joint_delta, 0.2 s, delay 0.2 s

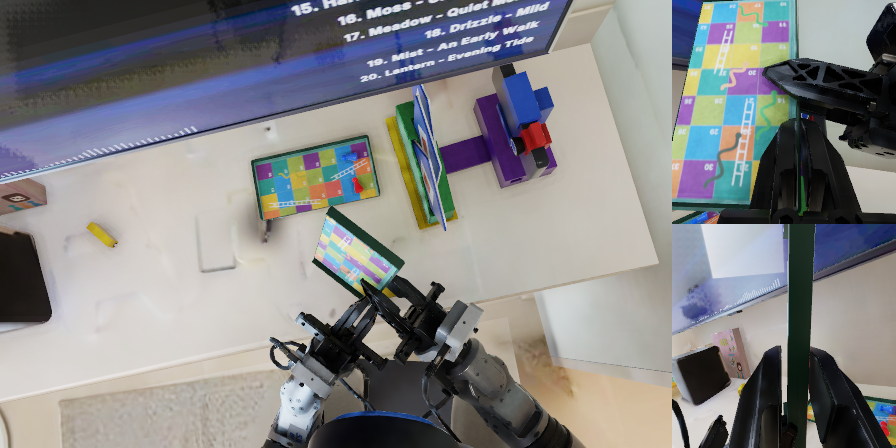R joints -4 -22 38 -38 32 -7 5, 216 31 182, 61 71 36, 80 -55 -26, 14. L joints 15 16 -21 -18 -8 -45 -16, 195 34 144, 65 -54 54, -59 -80 -9, 2. Camera 156 -6 850, 18 12 -98, 3 -99 -12

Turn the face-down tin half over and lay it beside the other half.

R522491499498494481508517 L500497501502502497502498
